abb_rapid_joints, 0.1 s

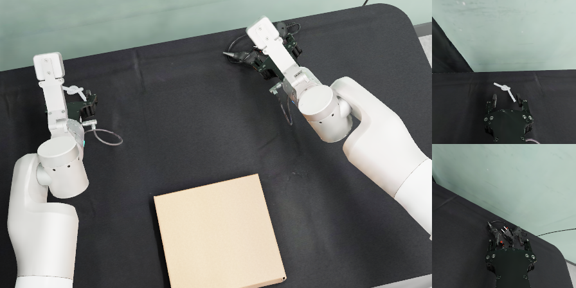R joints 57 26 -67 -60 45 26 -14, 708 -181 91, 86 10 -50, 32 -87 38, 55. L joints -40 12 24 -58 -31 37 16, 694 221 58, 80 2 -60, 1 -100 -1, 59. Camera 173 42 976, 37 -8 -92, -21 -98 0
T_ROB_R: MoveAbsJ [57.3,26.4,-67.0,-59.7,44.7,25.7,-13.7], vmax, fine, tool0;
T_ROB_R: g_MoveTo 54.5;
T_ROB_L: MoveAbsJ [-40.3,12.2,23.5,-58.3,-30.9,37.0,16.3], vmax, fine, tool0;
T_ROB_L: g_MoveTo 58.5;

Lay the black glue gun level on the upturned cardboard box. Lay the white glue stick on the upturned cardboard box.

T_ROB_R: MoveAbsJ [57.1,25.3,-66.5,-58.1,45.2,25.2,-14.1], vmax, fine, tool0;
T_ROB_R: g_MoveTo 55.2;
T_ROB_L: MoveAbsJ [-40.5,11.1,22.8,-57.1,-31.0,35.7,17.6], vmax, fine, tool0;
T_ROB_L: g_MoveTo 59.3;
